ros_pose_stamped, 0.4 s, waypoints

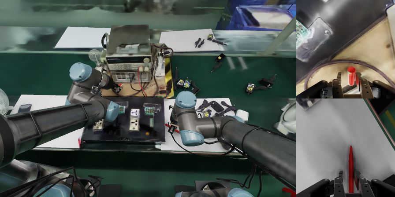R 338 -142 16, 0 0 -100, -84 54 0, 29. L 555 186 101, 42 -27 -87, 63 77 7, 35. Camera 73 -3 755, 53 1 -85, 2 -100 0
right_pose: {position: {x: 0.3377, y: -0.1422, z: 0.0158}, orientation: {x: 0.479, y: -0.878, z: 0.002, w: 0.000}}
right_gripper: {position: 0.0285}
left_pose: {position: {x: 0.5550, y: 0.1863, z: 0.1013}, orientation: {x: 0.334, y: 0.906, z: -0.056, w: 0.253}}
left_gripper: {position: 0.0347}

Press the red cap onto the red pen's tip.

right_pose: {position: {x: 0.3364, y: -0.1418, z: 0.0126}, orientation: {x: 0.479, y: -0.878, z: 0.001, w: -0.001}}
right_gripper: {position: 0.0283}
left_pose: {position: {x: 0.5549, y: 0.1868, z: 0.1019}, orientation: {x: 0.341, y: 0.904, z: -0.057, w: 0.252}}
left_gripper: {position: 0.0342}
